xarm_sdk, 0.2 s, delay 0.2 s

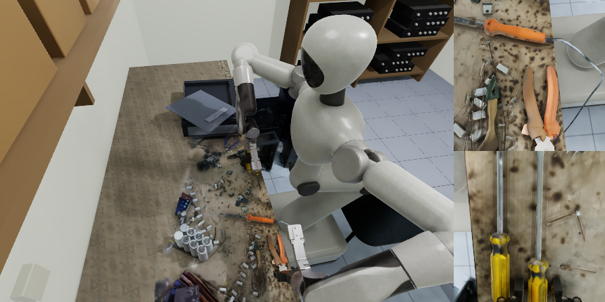R 236 -123 16, 0 10 -100, 100 0 0, 28. L 236 411 118, -1 -43 -90, -100 3 -1, 48. Camera 468 596 990, -11 -65 -75, -99 16 0
right.set_servo_cartesian([236.4, -123.0, 15.6, 179.9, -5.6, 89.9])
right.set_gripper_position(341)
left.set_servo_cartesian([235.6, 411.2, 118.4, -179.4, -25.8, -92.0])
left.set_gripper_position(590)

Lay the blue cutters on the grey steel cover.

right.set_servo_cartesian([236.9, -126.4, 30.7, 179.8, -5.5, 89.0])
right.set_gripper_position(338)
left.set_servo_cartesian([235.4, 411.1, 118.2, -179.4, -25.7, -92.1])
left.set_gripper_position(598)
